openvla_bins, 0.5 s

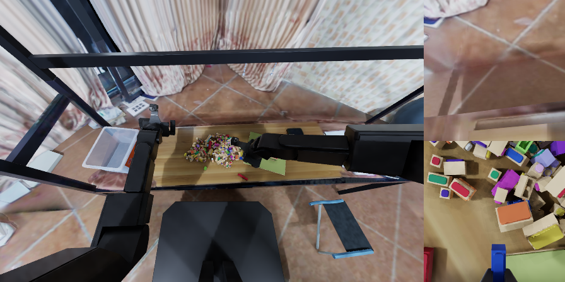R 147 79 599, -23 39 89, 43 -79 45, 6. L -239 -92 636, -8 -49 87, 99 6 12, 99. Base. Camera 622, -1 -50 -87

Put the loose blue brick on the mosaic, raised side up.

179 114 113 126 115 116 0 128 128 128 128 128 128 253 128 128 128
